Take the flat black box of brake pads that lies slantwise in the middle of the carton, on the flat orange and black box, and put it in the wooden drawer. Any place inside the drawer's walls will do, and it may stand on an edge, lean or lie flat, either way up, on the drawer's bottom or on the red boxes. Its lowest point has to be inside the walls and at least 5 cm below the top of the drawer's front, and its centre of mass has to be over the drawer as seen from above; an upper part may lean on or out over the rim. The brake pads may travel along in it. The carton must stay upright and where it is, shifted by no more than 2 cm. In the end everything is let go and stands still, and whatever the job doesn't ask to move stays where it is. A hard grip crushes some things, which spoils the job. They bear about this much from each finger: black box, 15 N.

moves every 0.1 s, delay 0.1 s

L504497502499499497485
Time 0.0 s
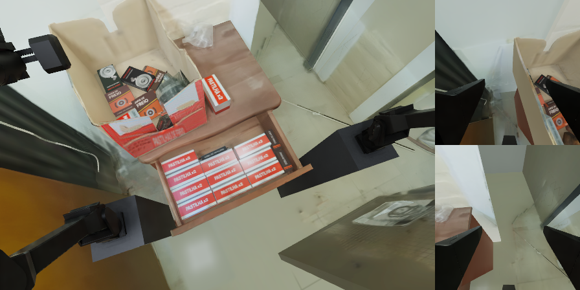C570 R589595395474565572595502532087 L400601333477569568594498533087

L507493504499497493485
L515487510498494486500
L522484515497491481500
L531484521496488476500
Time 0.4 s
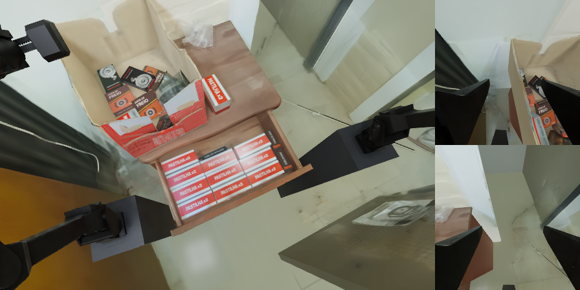C570 R589595395474565572595502532087 L404597336482574565591488539072

L535485525495485474500
L540493529495483473500
L542501532494482474500
L542518535492481476500
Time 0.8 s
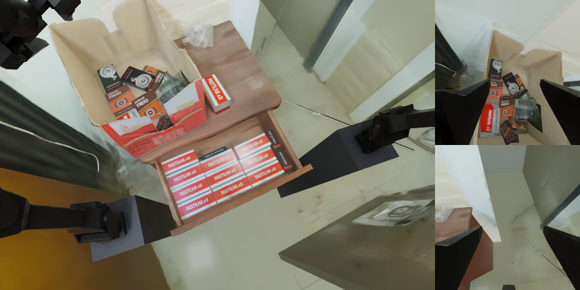C570 R589595395474565572595502532087 L421592347496582557571463559071

L541531536490481478500
L532549530485485485500
L522559523481488491500
L509566515479492496500
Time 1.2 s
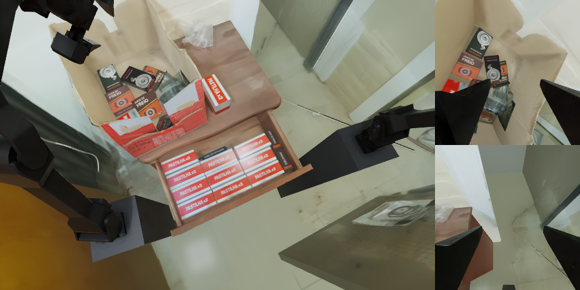C570 R589595395474565572595502532087 L437607359505591542544461581071

L503568510479495499500
L498560505481498500500
L497553502483499501500
L498536500488500501500
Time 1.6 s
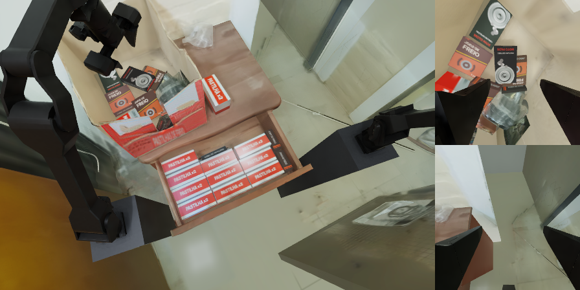C570 R589595395474565572595502532087 L438632362504599515538485591071

L498524500492500500500
L499510500496500500500
L500503500
hold
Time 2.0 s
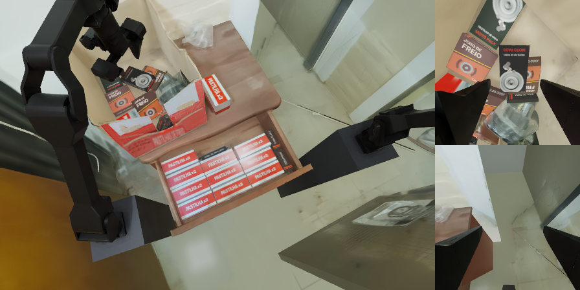C570 R589595395474565572595502532087 L437641361503600504538495593071

hold
hold
hold
L502507501499500499500
L504516501498500498500
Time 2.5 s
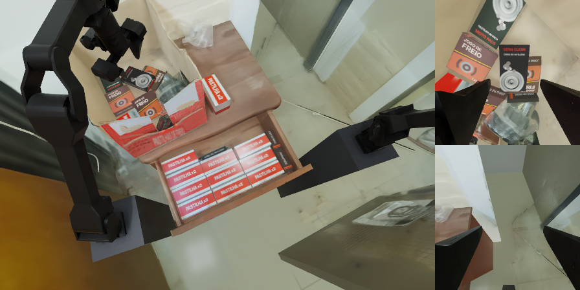C570 R589595395474565572595502532087 L437641361503600504538495592071

L504526501497501497500
L505531501496502496500
L504526501497501497500
L502520501
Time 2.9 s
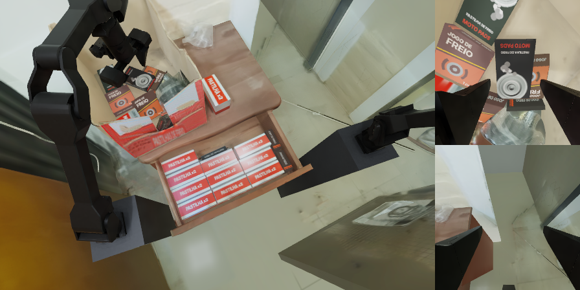C570 R589595395474565572595502532087 L439651361507600500539497592071

L501515501
L501515501
L501509500
L500503500
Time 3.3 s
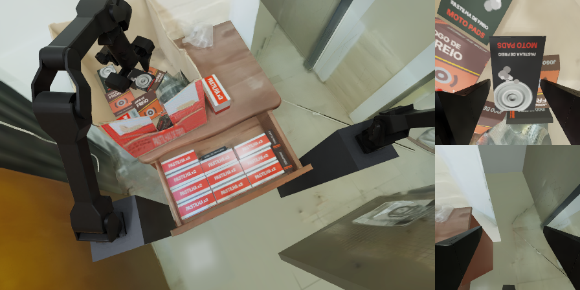C570 R589595395474565572595502532087 L439657361508600499539498592071

hold
hold
hold
L500500501500500500495
L501500501500500500495
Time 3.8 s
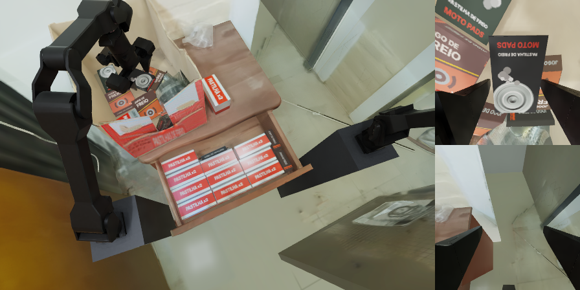C570 R589595395474565572595502532087 L439657361508600499539498592070

L500500500500500500495
L500501499500500500495
L500501499500500500495
L500500501500500500496
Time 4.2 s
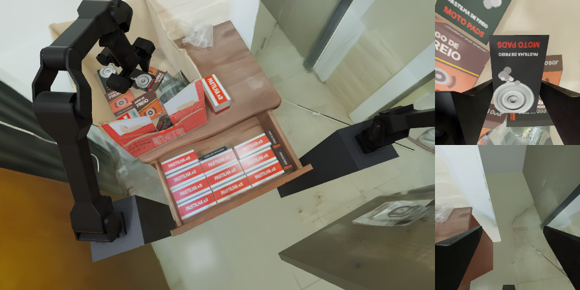C570 R589595395474565572595502532087 L439657361508600499539498592059

L500500501500500500495
hold
L500500500500500500508
hold
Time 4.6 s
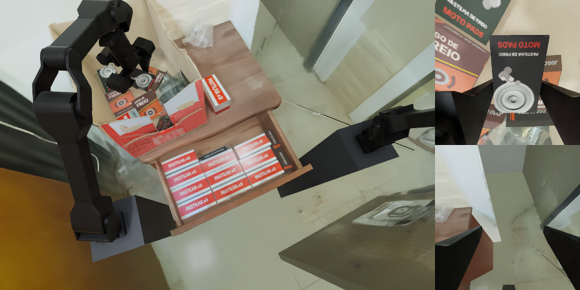C570 R589595395474565572595502532087 L439657361508600499539498592058

hold
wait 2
L500491500
L500484500502500500500
L501472499505501500500
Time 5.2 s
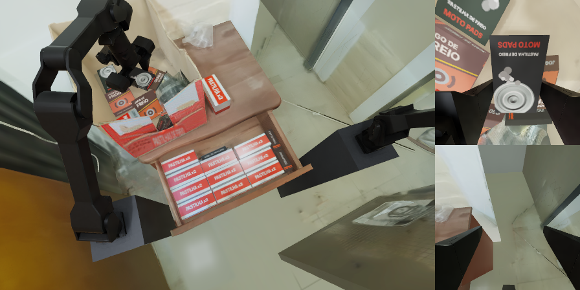C570 R589595395474565572595502532087 L439656362508600500539497592058

L501465497505501500500
L503448495509501500500
L504436491512502501500
L507430485515504501500
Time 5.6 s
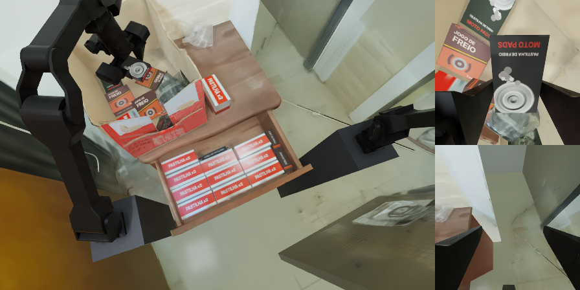C570 R589595395474565572595502532087 L440639361508599509540489591058

L510429480517506501500
L515432474517508500500
L518434471517509501500
L525441464516511500500
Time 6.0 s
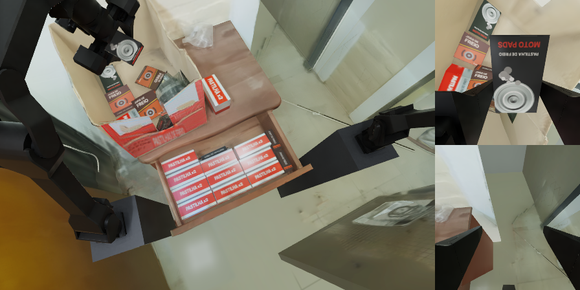C570 R589595395474565572595502532087 L445611353509595531548468582058

L529446459514513500500
L537458452511514499500
L541468448508514498500
L546482445503515497500
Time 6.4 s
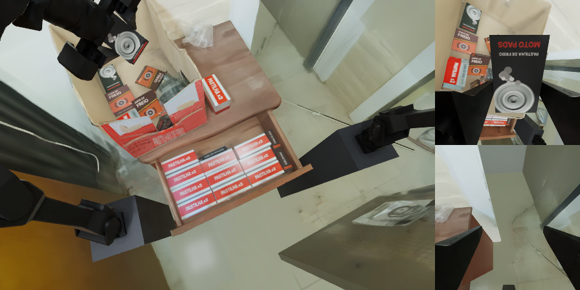C570 R589595395474565572595502532087 L458591336518587545561454565058

L548491444500514496500
L549503444496514496500
L550510445493514496500
L550522449489513499500
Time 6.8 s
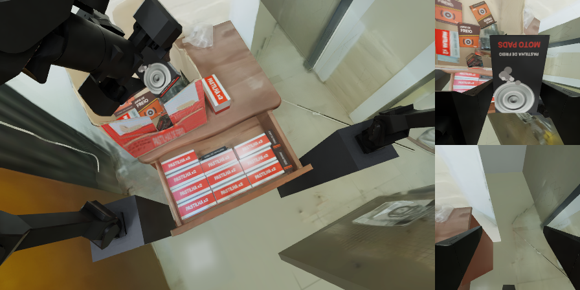C570 R589595395474565572595502532087 L477588313531587540570451552058

L548531452488512502500
L543544459487510506500
L539553465487509509500
L531562475489507511500
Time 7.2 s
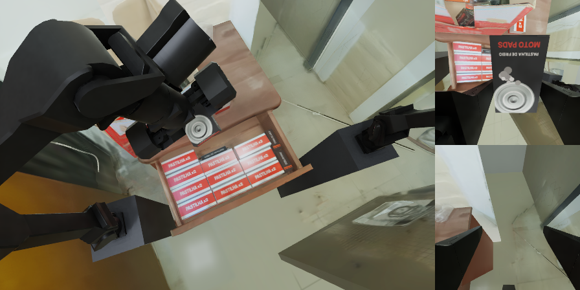C570 R589595395474565572595502532087 L496604291530594517582466547058

L526567480490506512500
L517571487492503512500
L512573491493502511500
L507574495494501510500
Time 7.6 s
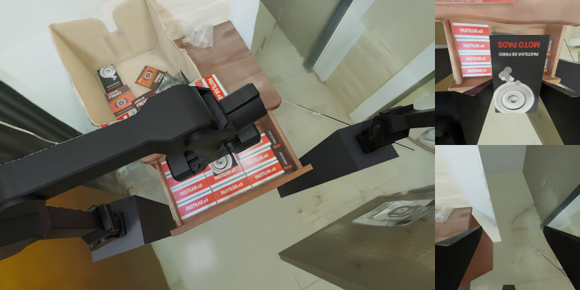C570 R589595395474565572595502532087 L503629285516599505588483545058

L505575497495501509500
L504575498496501507500
L502575500497501506500
L500568500498500504500
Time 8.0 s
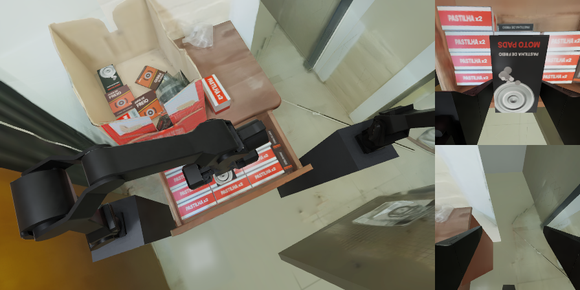C570 R589595395474565572595502532087 L504659283505600499590496544058

L500561499
L500543500499500501500
L500529501
L500513501
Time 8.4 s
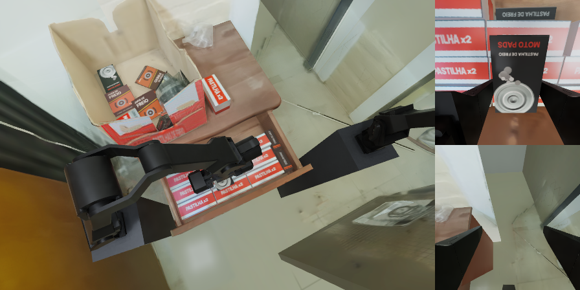C570 R589595395474565572595502532087 L503681283501600497590500544058

L499505499
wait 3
L499501500
L500503500
L500505500
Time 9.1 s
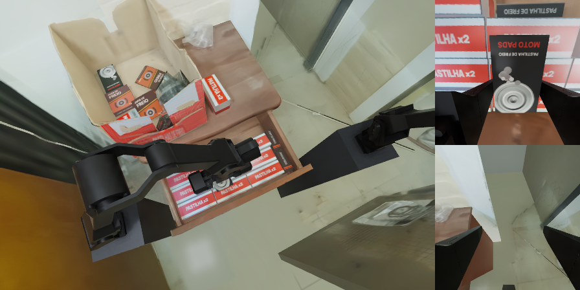C570 R589595395474565572595502532087 L503682283501600497590500544058

L501505501
L500504500
L499504500
L500504500
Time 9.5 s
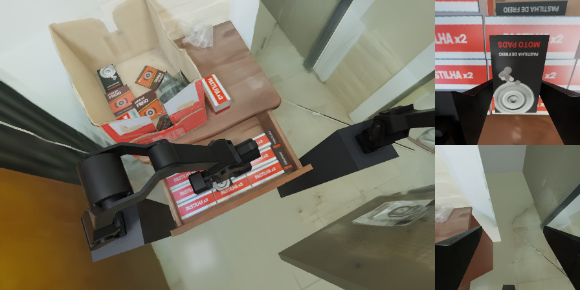C570 R589595395474565572595502532087 L503684283501600497590500544058

L500505500
L500505500
L500504500
L500504500
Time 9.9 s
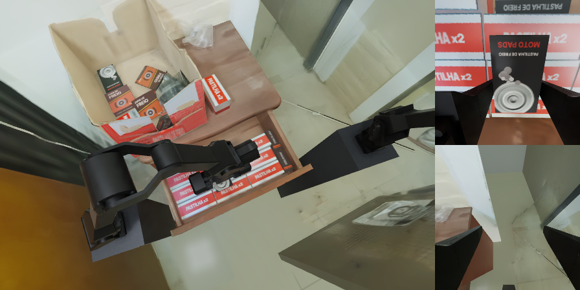C570 R589595395474565572595502532087 L503685283501600497590500544058

L499505501
L500500500
L500500500
hold
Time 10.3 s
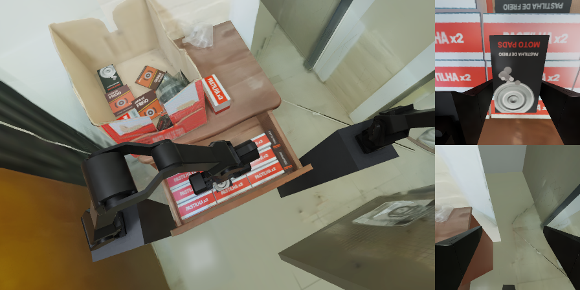C570 R589595395474565572595502532087 L503686283502600497590500544058

hold
hold
L499502500500500500520
L500501500500500500520
L499501500500500500513
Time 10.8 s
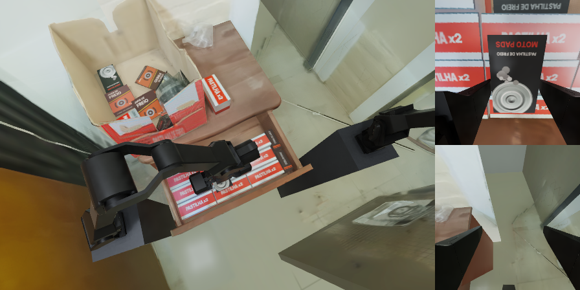C570 R589595395474565572595502532087 L504686283503600498590498544072

L498502499
L498501499
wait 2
L499494499
L499487499
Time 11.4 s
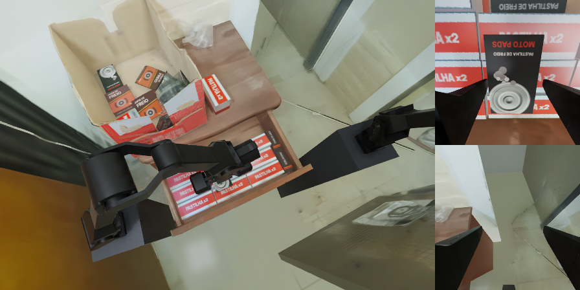C570 R589595395474565572595502532087 L504686283503600498590498544078

L499473500
L500461500
L501451501
L499446500
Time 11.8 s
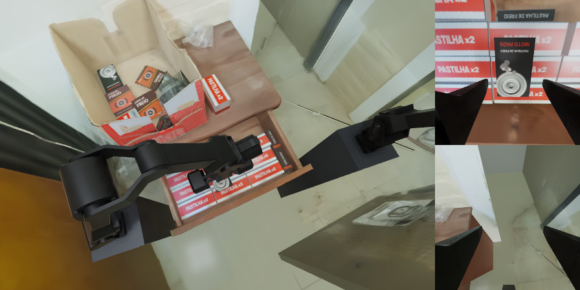C570 R589595395474565572595502532087 L503675283502600497590500544078

L498456500
L498470499
L500486500
L501494501
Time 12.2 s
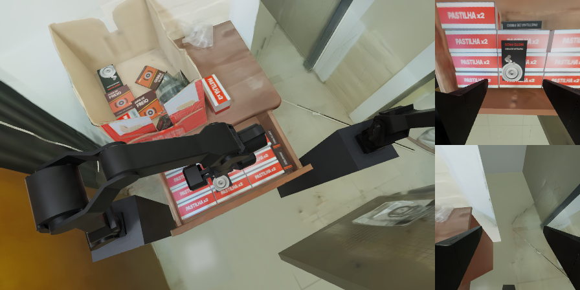C570 R589595395474565572595502532087 L502660283501600497590500544078

L501498501
hold
L501498501
hold
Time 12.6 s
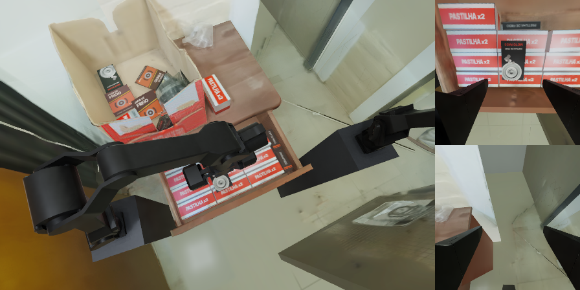C570 R589595395474565572595502532087 L503659283501600497590500544078

hold
hold
hold
hold
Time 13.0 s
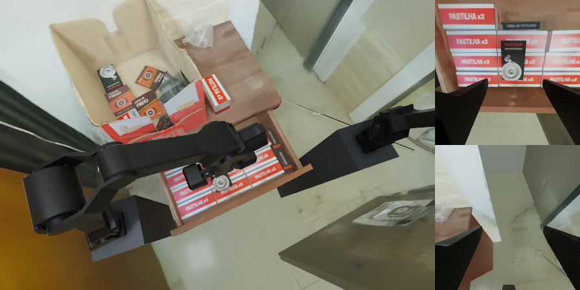C570 R589595395474565572595502532087 L503659283502600497590500544078

hold
hold
hold
hold
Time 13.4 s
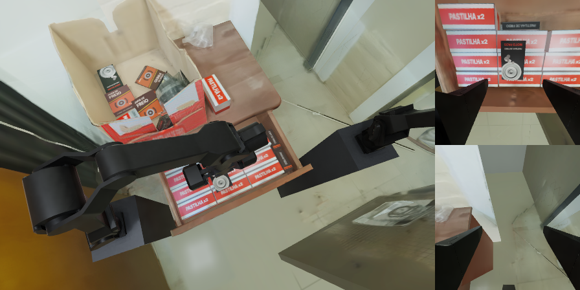C570 R589595395474565572595502532087 L503659283502600497590500544078

done
